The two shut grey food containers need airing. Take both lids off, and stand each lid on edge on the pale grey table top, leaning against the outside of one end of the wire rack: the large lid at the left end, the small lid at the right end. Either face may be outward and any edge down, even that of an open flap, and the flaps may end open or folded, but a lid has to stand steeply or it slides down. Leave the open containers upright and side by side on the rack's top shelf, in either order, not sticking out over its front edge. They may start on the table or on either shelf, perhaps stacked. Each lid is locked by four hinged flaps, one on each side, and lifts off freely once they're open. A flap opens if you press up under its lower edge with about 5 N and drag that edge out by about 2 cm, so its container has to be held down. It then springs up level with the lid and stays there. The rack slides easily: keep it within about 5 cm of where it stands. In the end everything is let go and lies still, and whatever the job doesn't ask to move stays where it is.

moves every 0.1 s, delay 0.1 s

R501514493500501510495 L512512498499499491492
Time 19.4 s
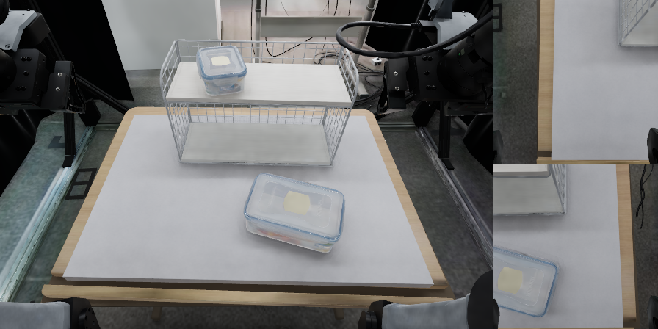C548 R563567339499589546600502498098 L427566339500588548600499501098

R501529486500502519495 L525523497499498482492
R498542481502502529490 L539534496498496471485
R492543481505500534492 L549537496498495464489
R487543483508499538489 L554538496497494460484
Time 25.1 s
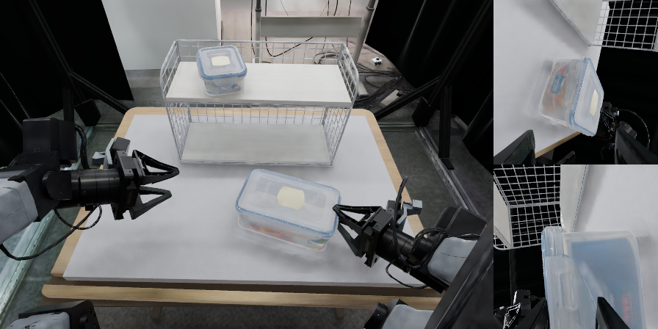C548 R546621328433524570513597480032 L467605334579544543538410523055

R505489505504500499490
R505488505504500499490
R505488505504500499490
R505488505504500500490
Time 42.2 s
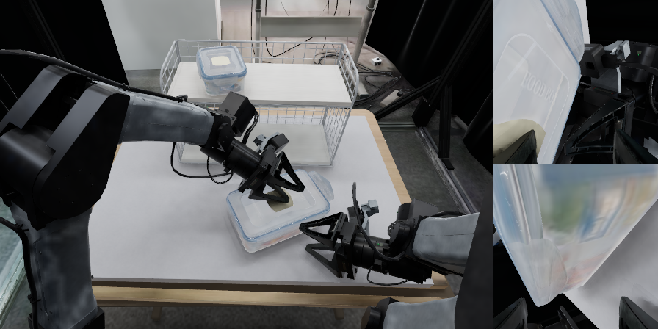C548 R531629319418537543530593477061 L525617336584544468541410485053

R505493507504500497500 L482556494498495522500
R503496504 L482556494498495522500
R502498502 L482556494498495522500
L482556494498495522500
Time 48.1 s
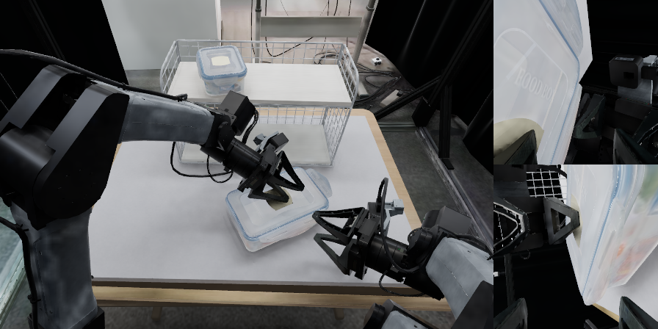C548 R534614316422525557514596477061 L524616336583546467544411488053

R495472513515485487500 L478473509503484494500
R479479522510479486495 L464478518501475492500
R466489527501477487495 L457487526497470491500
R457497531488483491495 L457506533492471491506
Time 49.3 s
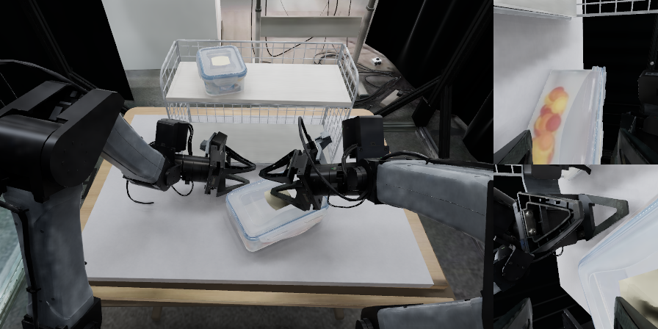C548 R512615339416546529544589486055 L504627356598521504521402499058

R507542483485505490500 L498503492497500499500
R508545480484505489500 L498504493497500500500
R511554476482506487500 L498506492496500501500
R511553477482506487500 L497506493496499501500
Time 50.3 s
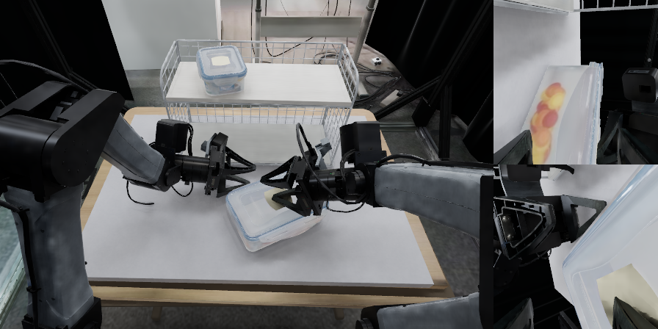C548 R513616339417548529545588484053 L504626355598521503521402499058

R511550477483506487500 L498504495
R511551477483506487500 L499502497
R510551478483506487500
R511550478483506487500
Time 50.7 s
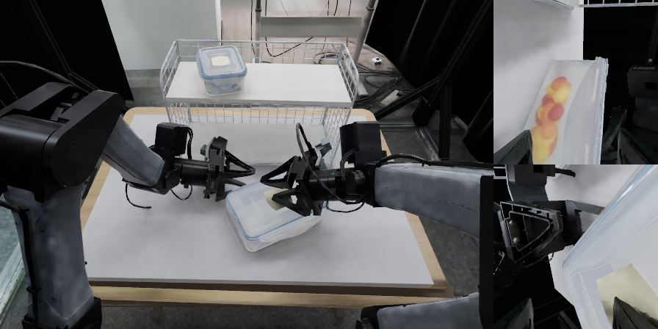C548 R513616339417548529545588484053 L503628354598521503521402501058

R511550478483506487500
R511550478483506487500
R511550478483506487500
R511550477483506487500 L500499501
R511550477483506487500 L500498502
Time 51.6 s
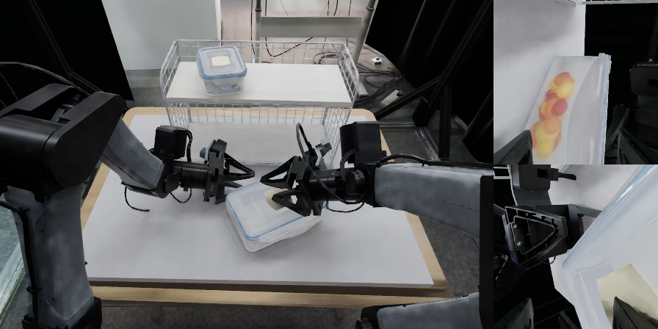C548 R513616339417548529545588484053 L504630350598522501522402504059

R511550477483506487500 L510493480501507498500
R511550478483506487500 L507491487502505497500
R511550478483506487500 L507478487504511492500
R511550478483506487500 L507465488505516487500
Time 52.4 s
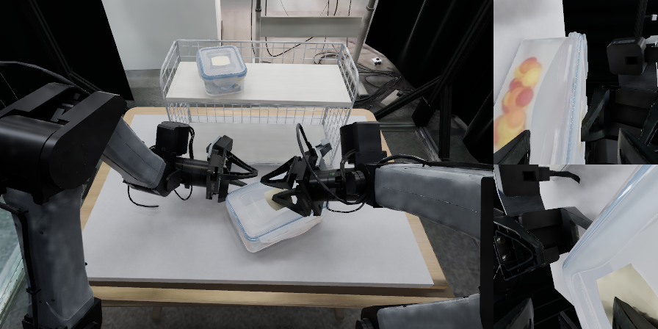C548 R513616339417548529545588483053 L505623349599513492513401496059

R510549479484505487500 L499469494506513490500
R511549479484506487500 L497468501508511490500
R511549479484506487500 L496467507509510490500
R511550479484506487500 L494466512510509490500
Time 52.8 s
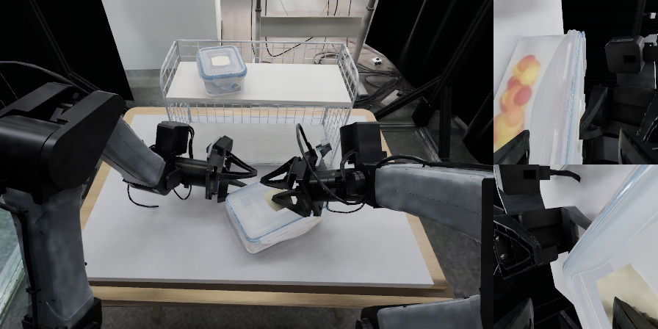C548 R513616339417548529545588483053 L505622348599512490512401499060

R511550479484506487500 L493466517511504492500
R511550479484506487500 L492467520511500494500
R511550479484506487500 L493468521510497496500
R511550479484506487500 L494470522508494497500
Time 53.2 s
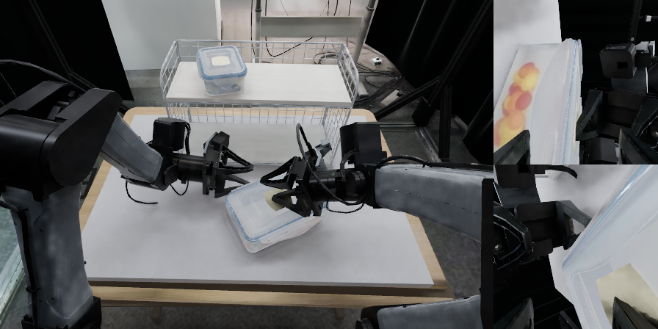C548 R513616339417548529545588483053 L503621352599511493510401497060

R511549479484505487500 L497477519504492504500
R511549479484505487500 L499487515498490510500
R511549479484505487500 L501491513502492509500
R511549479484505487500 L502491513509496504500
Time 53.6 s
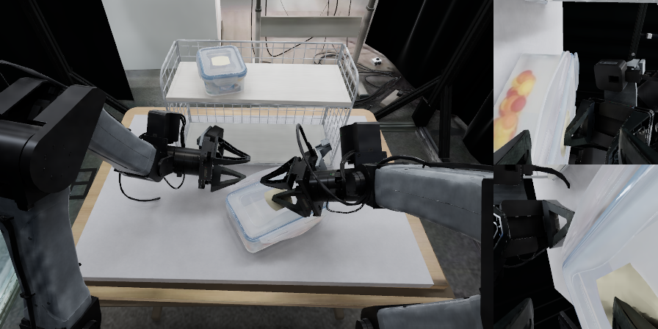C548 R513616339417548529545588483053 L501618355598517500517402505060

R511549479484505487500 L503491511509498502500
R511549479484505487500 L503490508507499500500
R511549479484505487500 L492496498506499501500
R511549479484505487500 L481502489505499501500
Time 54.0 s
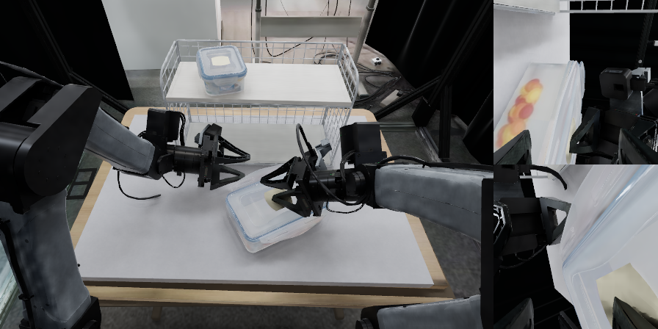C548 R513616339417548529545588483053 L501619356598519503519402502060

R511549479484505487500 L471511477503499502500
R511549479484505487500 L465515473504499502500
R511549479484505487500 L470514465506500502500
R511549479484505487500 L476510460509500501500
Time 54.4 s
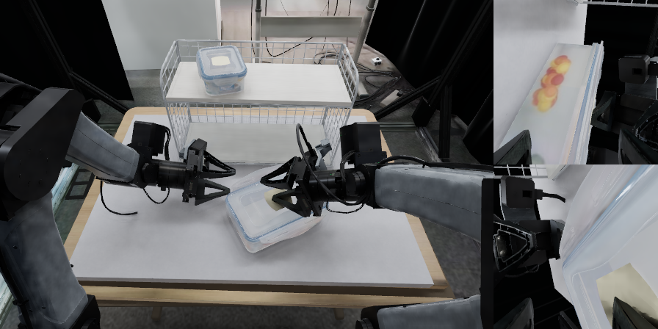C548 R513616339417548529545588483053 L491625348597524505523403509060

R511549479484505487500 L493503454509501501500
R511549479484505487500 L505500452507500501500
R511549479484505487500 L517497461504501501500
R511549479484505487500 L524500469498501501500
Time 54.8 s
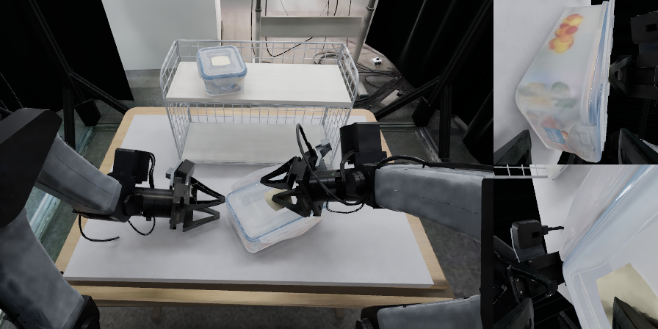C548 R513616339417548529545588483053 L490627331597524508524403497060

R511549479484505487500 L527502489495502502500
R511549479484505487500 L527502503494502502500
R511549479484505487500 L518501509496500501500
R511549479484505487500 L511499511
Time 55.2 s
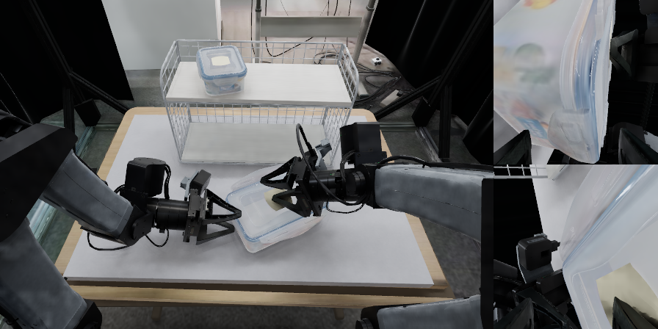C548 R513616339417548529545588483053 L497627327597525504525403499060

R511549479484505487500 L505488508501504494500
R511549479484505487500 L505477507504510487500
R511549479484505487500 L502468504507516482500
R511549479484505487500 L500461501510521479500
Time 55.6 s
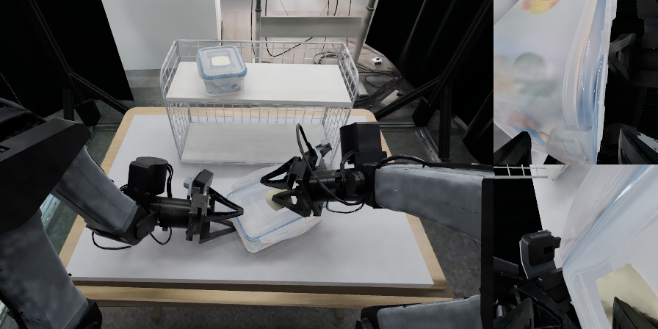C548 R513616339417548529545588483053 L497627328598520501520402501060

R510549478484505487500 L501466501510518483500
R510549477483505488500 L502478501506513489500
R510550477483505488500 L500477498505510493500
R509550477483505488500 L498477496504508495500
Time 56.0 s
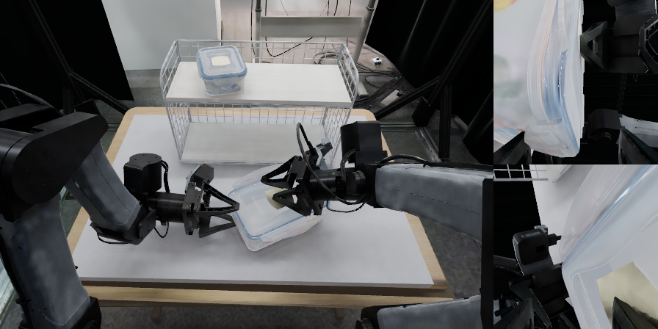C548 R513616339418548530545588484053 L497623328599508494508400497060

R509550477483505488500 L495474492506508496500
R510549478483505488500 L493472490509507495500
R510549478484505488500 L491471490513506494500
R510549478484505488500 L490473490513504493500
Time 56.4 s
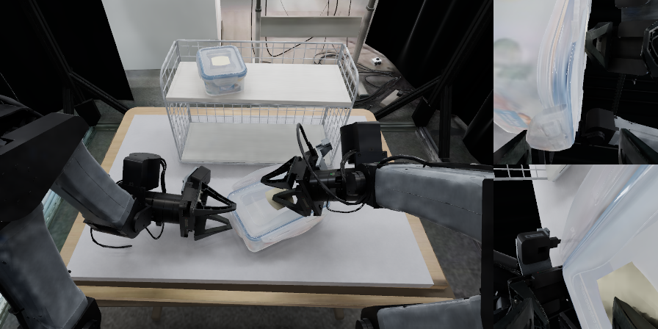C548 R513616339418548530545588483053 L495623327599512494512401506060

R510549478484505488500 L489475490512503493500
R510549477483505488500 L489478490509502494500
R510549477483505488500 L491485494505489505500
R510549477483505488500 L493494497501475516500
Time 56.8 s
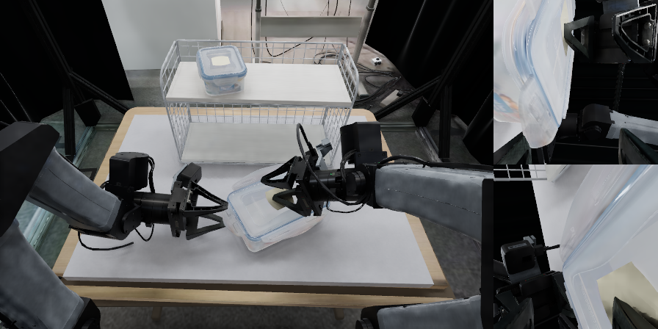C548 R513616339418548530545588483053 L491618325599510497510400499060

R510549477484505488500 L496500503499477515500
R510549478484505488500 L498505511499484510500
R510549477483505488500 L498509511497491506500
R510549477483505488500 L499508504497496504500
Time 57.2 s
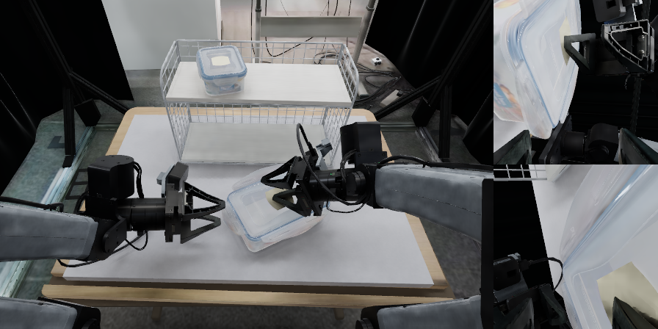C548 R513616339418548530545588483053 L489616325596521517522402500060

R510549477484505488500 L500505501498498502500
R510549477484505488500 L501502500
R510549477483505488500 L501502500
R510548478484505488500
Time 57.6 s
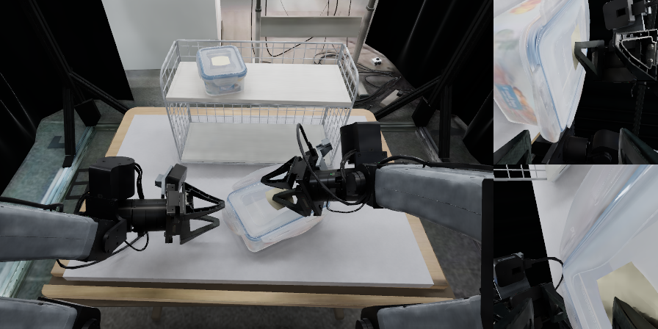C548 R513616339418548530545588483053 L489617325596523519523403502060

R510549478484505488500
R510549477483505488500 L502501499
R510549477483505488500 L501501499
R510549477484505488500
R510549478484505488500
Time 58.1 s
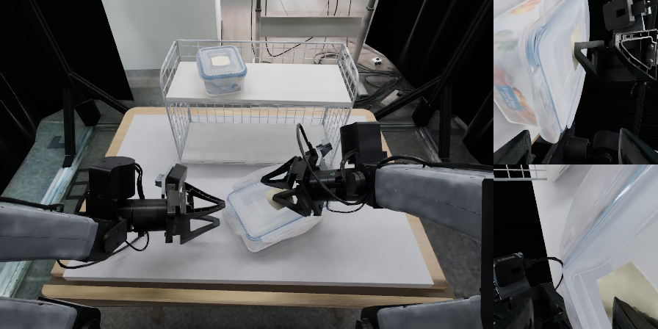C548 R513616339418548530545588483053 L489617325596523519523403502060

R506533485489503492500 L499510496499502499483
R503517493494502496500 L497519493498503498483
R503495496497501498500 L504522494496504498490
R502474498498500499500 L511517497497505497500
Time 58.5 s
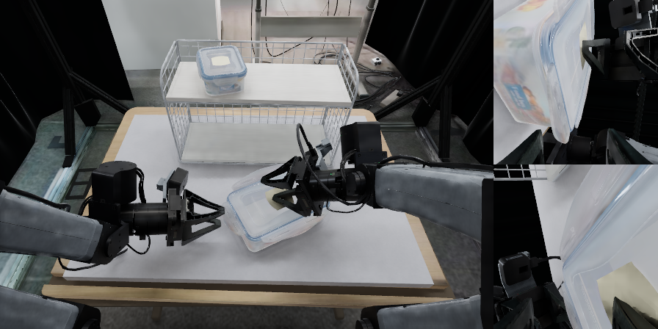C548 R513616339418549529545587482053 L489620324596522518522403502043

R518462492 L518508503498504498500
R536453491506500500500 L521505505495502499500
R540457487512496496500 L515500507497500499484
R534462484518491491500 L508497510498498500484
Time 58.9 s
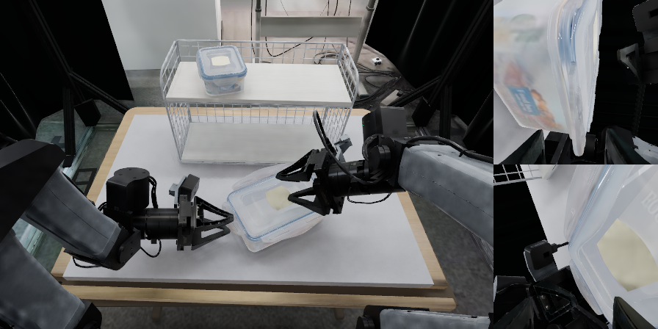C548 R522608334420554527545583468053 L494624324597521513520402502038

R513475488524487484500 L504496509499498500478
R497487492527485478500 L504494509500499500485
R490497493520489480500 L504488508501500500489
R491503494513493483500 L504482508502500499495
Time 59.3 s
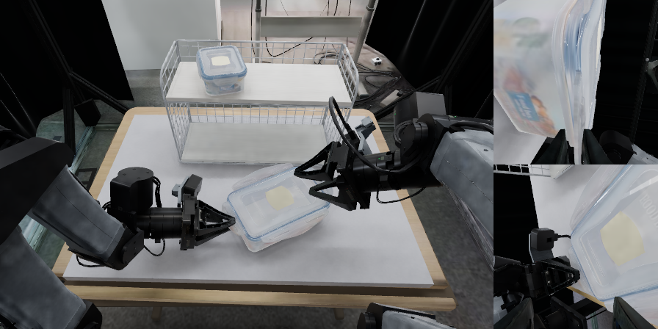C548 R526599330425558531559580490053 L495624325597522514521402506011

R494509495507496488500 L504475507503500499492
R494512494503498490500 L504471508504500499494
R493515493501498492500 L503459508505500499495
R493515493501499492500 L502449508506500498500
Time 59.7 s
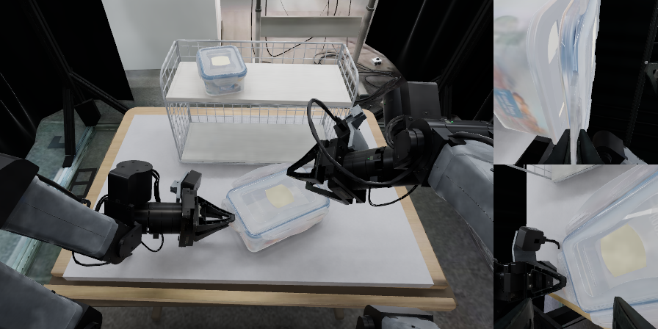C548 R524598331431563536568573504053 L495620324596523514522403509006

R493514493501499493496 L489445514512493502500
R493514493501499493500 L477447520516487507496
R493514493501499493500 L465457521521481512496
R494515493500499493500 L459463523525479516496
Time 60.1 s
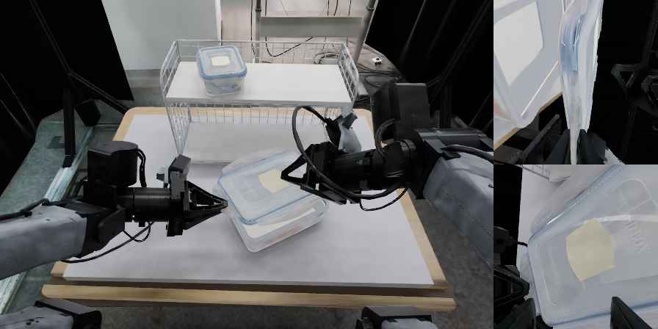C548 R521599330434565538573568509050 L490608325594528521526404511006

R494515494500499493500 L455471516524479521496
R494515494501499493500 L452476511523479524496
R494515494502499492500 L451479504524481527496
R495514494502499492500 L450482500523482528496
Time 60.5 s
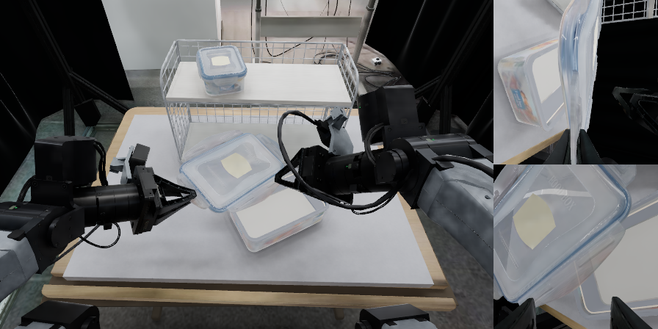C548 R519600330437567540576563514050 L476602325579542545544410506006

R495514495501499493500 L450487495520484531496
R495515495501500493500 L450490492518484532496
R495515495501500493500 L451491492517486534496
R495515495502500493500 L451493491516488536496
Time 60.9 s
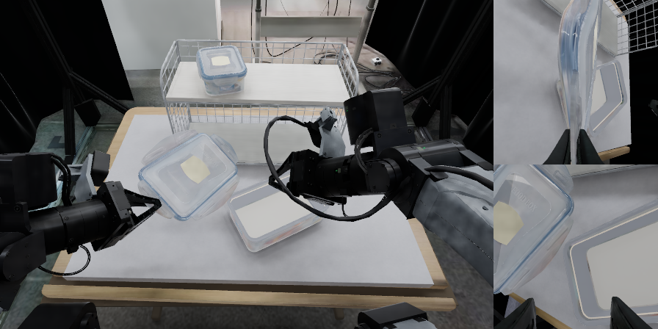C548 R517601330440568542579558519050 L461603320555555563566426507006

R496515495502500492500 L451494494514489537496
R496515495502499492500 L452495497512491538496
R496515496502500492495 L453493505511493539496
R496514496502500493495 L453492511509494539496
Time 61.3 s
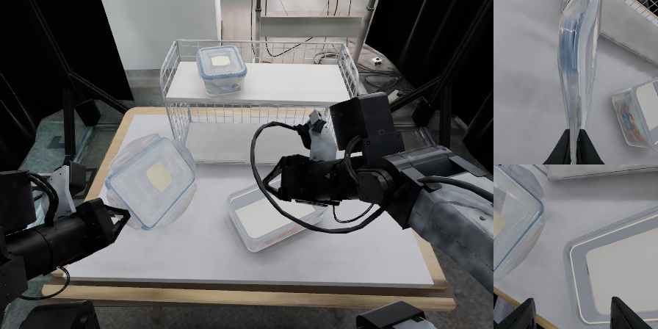C548 R514601330443569545582553523049 L448605317527563573587451510006

R499514495501500494500 L465490510507496529496
R501513496499501495500 L477490507505497519496
R502512496499501496500 L487491503503498510496
R501511495498500497500 L492491503503499506496
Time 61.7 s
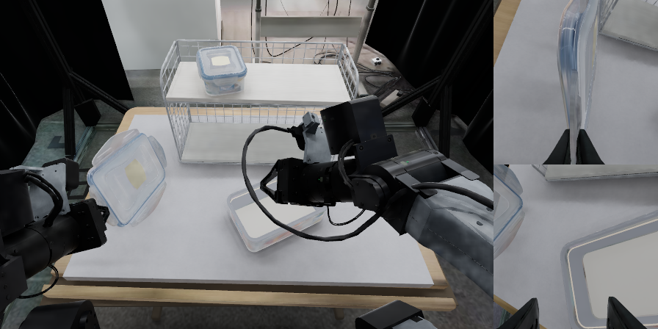C548 R513602330445570547584549525046 L439605319509564576596473511006

R501511495 L495491503502499504496
R500511495 L496491503502500504496
R500511495 L496491503502500503496
R500511495 L497491502503500503496
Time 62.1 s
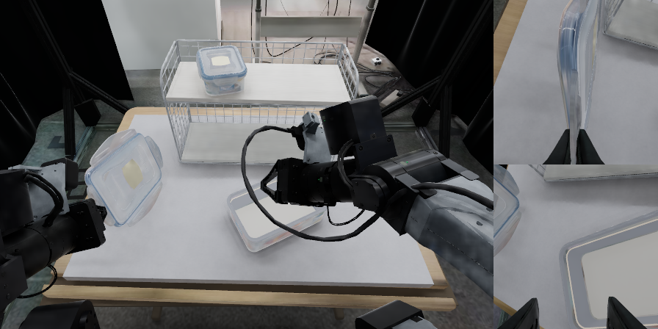C548 R513602330446570547584548525046 L438605319507564576596476512006

R500511495 L497490502503500502496
R500511495 L497490502503500502496
R501509495 L498490502503500502496
R501506497 L498490502503500502496
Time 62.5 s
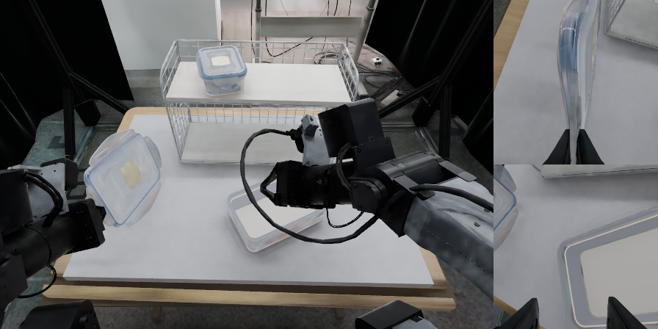C548 R513604329447571546584548524046 L438605319506564576596476512006

R500503498 L498490502503500502496
R500503498 L499490502503500502496
R500503498 L499490502503500502496
R501503499 L498490502503500502496
R500502499 L498490502503500502496
